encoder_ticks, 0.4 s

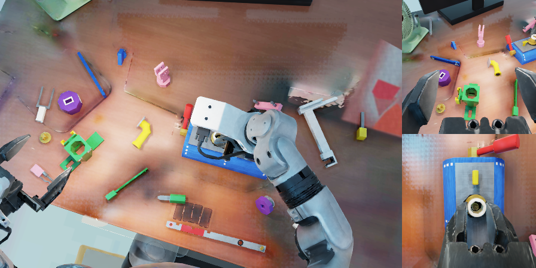R joints -56 -16 45 19 -2 46 65, 304 24 59, 2 50 -87, 100 -3 0, 20. L joints 19 24 72 -37 -16 48 -84, 173 280 178, 89 -35 -28, -37 -93 0, 84. Camera 97 3 961, 22 6 -97, 26 -96 0
1408,1868,2557,2260,2022,2567,2789,20,2267,2317,2867,1625,1863,2596,1092,84

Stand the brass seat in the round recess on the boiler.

1413,1867,2554,2267,2023,2560,2789,0,2267,2317,2867,1625,1863,2596,1092,84
